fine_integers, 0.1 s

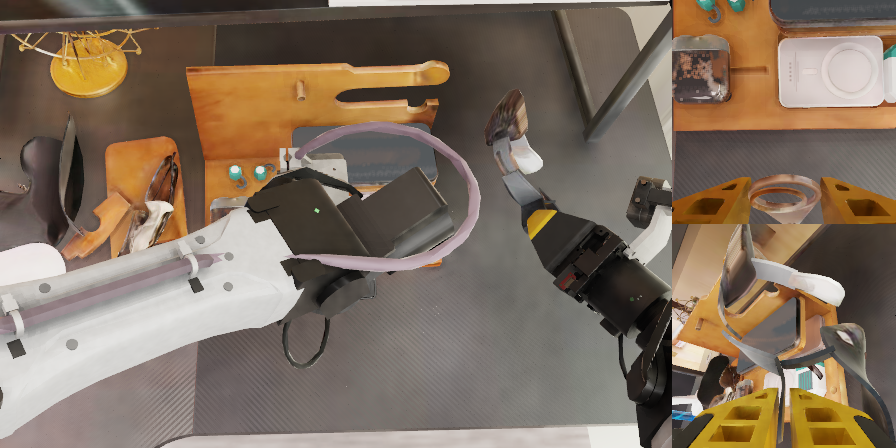R 276 -259 155, 82 48 -32, 7 -63 -78, 4. L 258 -31 114, 45 3 -89, 5 -100 -1, 33. Camera -2 -6 738, 43 -8 -90, -3 -100 7
27603,-25863,15457,-20097,4328,-10905,399,25819,-3136,11427,-30320,-758,-7305,3346

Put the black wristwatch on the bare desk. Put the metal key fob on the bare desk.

27530,-25779,15329,-20306,3954,-11035,0,25470,-3212,10929,-30544,-785,-6449,2224
